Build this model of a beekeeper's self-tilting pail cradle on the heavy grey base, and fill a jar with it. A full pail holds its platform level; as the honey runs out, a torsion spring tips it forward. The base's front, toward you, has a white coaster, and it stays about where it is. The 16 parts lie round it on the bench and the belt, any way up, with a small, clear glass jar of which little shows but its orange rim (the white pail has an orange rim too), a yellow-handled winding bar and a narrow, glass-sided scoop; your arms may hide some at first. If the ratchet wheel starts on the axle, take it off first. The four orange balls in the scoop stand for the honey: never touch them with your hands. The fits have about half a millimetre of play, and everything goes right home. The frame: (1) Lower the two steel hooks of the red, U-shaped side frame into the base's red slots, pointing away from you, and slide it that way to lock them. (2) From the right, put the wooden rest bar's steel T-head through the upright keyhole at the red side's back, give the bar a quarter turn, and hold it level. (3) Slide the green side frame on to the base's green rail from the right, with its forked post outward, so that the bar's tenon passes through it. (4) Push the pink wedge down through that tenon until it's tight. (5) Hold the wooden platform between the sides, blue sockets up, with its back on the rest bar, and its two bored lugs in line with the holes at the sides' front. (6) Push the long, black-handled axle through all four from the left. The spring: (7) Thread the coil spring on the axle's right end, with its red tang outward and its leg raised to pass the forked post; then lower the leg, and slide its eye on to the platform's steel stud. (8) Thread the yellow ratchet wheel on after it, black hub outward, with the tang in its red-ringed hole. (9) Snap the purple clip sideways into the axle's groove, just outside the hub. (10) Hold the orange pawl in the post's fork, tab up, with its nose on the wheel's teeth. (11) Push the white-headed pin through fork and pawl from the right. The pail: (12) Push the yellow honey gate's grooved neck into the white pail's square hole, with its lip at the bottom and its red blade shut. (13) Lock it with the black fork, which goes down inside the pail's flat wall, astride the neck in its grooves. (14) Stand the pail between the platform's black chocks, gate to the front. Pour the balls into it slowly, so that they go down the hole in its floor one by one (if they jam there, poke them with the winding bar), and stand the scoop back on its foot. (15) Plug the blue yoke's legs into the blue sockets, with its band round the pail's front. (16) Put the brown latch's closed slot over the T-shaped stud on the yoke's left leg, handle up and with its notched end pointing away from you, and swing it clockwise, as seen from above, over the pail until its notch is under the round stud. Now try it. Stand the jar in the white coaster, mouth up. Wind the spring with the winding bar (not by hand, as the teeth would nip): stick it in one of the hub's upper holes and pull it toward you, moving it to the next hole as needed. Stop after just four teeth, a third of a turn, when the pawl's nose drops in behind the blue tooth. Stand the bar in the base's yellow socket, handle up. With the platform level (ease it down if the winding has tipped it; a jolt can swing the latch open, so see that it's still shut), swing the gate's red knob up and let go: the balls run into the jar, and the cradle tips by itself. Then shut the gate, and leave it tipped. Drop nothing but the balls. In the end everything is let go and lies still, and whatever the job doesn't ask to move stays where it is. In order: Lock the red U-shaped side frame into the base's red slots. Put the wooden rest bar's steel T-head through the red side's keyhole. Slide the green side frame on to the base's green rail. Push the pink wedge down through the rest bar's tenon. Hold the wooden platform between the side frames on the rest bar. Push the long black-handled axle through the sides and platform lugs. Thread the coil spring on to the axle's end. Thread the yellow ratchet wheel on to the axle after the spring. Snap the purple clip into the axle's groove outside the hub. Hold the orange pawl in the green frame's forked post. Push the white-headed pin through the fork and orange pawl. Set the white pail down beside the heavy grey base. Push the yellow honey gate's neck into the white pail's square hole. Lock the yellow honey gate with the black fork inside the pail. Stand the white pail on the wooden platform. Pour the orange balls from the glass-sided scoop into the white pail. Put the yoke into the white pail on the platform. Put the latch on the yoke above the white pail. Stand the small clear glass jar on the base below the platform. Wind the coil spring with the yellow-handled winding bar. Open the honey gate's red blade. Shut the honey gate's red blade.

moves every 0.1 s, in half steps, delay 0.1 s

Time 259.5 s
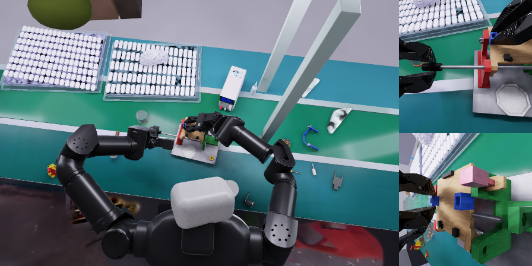C570 R476820376432571517478502403026e572746302 L441827369509587549481550415018e395705303

R504498505 L514498499
R504498505 L514498499
R504498505 L514498499
R504498505 L514498499
R513490503 L514498499
R521482501 L514498499
R526478500 L514498499
R524478498 L514498499
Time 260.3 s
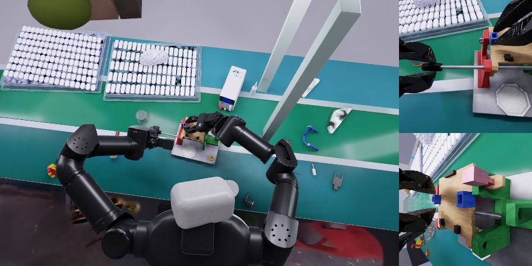C570 R478818375432571517478502402030e574745302 L441827369509587549481550415018e395705303

R523476500 L514498499
R521478501 L514498499
R514486501 L514498499
R508494504 L514498499
R505498503 L514498499
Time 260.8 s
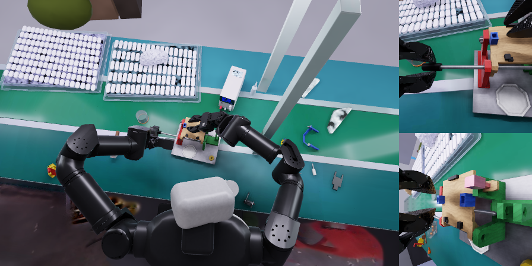C570 R482814374432571517478502402030e579744301 L441827369509587549481550415018e395705303

R504500505 L514498499
R504500505 L514498499
R504500505 L514498499
R504500505 L514498499
R504500505 L514498499
R503498503 L514498499
L514498499
L514498499
L514498499
L514498499
L527498496
L539498494
L549498491
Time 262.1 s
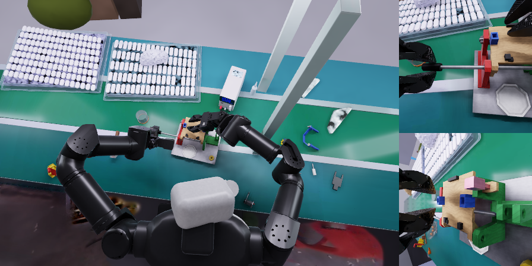C570 R482814375432571517478502403030e579744301 L441827369508587549481550415018e396705304

L554498490499506496490
L564496487499508493490
L576496485498508491490
L586496482498510491490
L500500500500500500490
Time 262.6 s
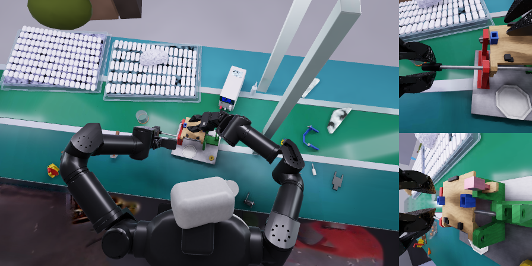C570 R482814375432571517478502403030e579744301 L442827368505587549482550415018e398705305

L500500500500500500490
L470500504
L493498501
L494500502
L493500501500500500514
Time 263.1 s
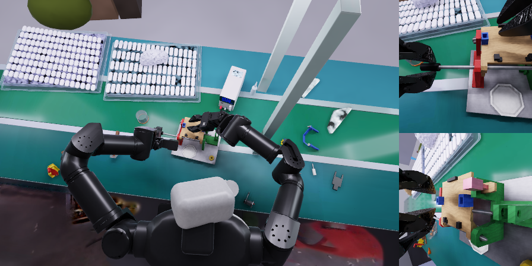C570 R482814375432571517478502403030e579744301 L444827368507587549481550415018e398705305

L493500501501500502506
L490500500
L489502499
L487502500
L487502500
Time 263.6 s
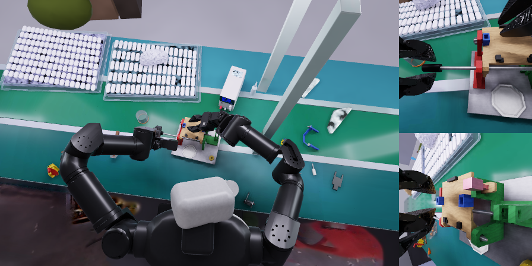C570 R482814375432571517478502403030e579744301 L444827368507586550481550416024e398705305

L489502499498498501476
L490502500498498501476
L491502502500498500483
L493502501500500500483
L493500501500500500483
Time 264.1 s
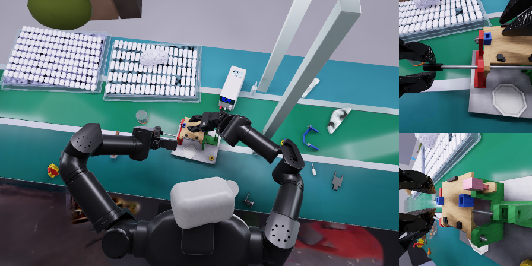C570 R482814375432571517478502403030e579744301 L443827368507587549481550415018e398705305

L493500501
L493500501
L496502501
L496502501
L496500501
L496500501
L496500501
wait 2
L509502498
L522502495
L533500494
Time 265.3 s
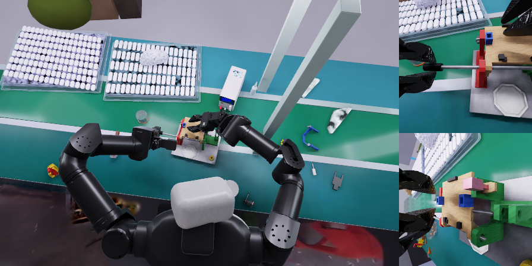C570 R482814375432571517478502403030e579744301 L443827368506587550482550415018e398705305

L539500491
L535500492
L541502490
L550502488
L558502486499504496490
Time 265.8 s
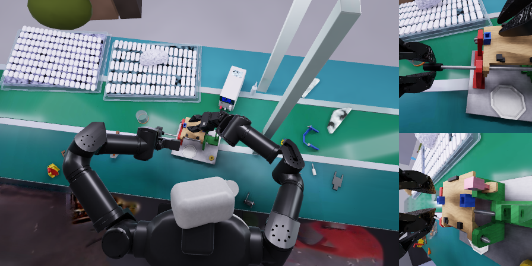C570 R482814375432571517478502403030e579744301 L445827368503586550482550415018e400706307

L563502485498506494490
L500500500500500500490
L500500500500500500490
L488500502
hold
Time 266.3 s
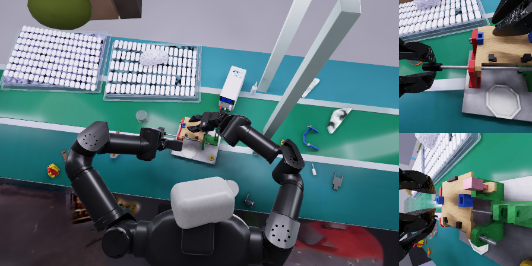C570 R482814375432571517478502403030e579744301 L447827367503587550482550415018e402706308

hold
L503500500500500500514
L503500500500500500506
hold
L499500498
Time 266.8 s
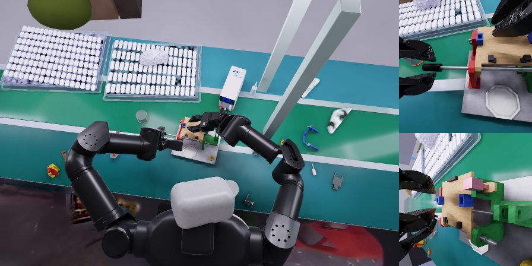C570 R482813375432571517478502403030e579744301 L447827367503586550482550415024e402706308

L499500498500500500476
L499500498500500500477
L499502498500500500483
L499502498500500500483
L499502498500500500483
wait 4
L510500497
L522500492
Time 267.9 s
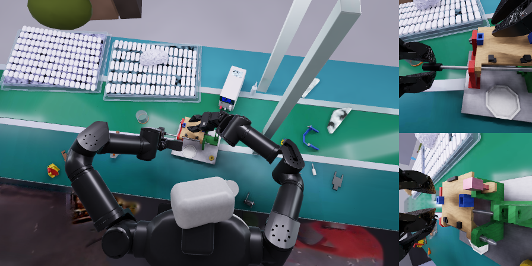C570 R482813375432571517478502403030e579744301 L447827367503586550483550415018e402707308

L532500492
L531500493
L531500493
L531500493
L535500492
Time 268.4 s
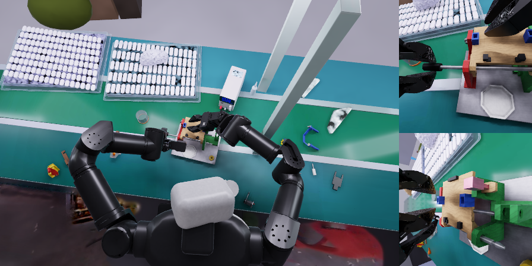C570 R482813375432571517478502403030e579744301 L451827366501586551482550415018e405708309

L532500492
L531500493
L528500493
L528500493
L528500493
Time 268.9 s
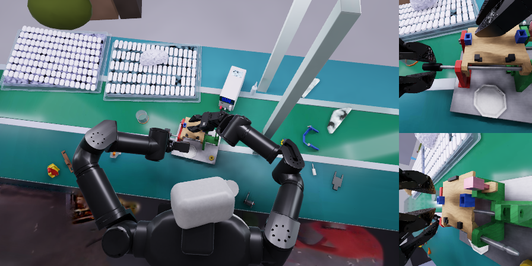C570 R482813375432571517478502403030e579744301 L455827365501586551482550415018e407709311

L526500494
L523500494
L523500494
L523500494
L522500495
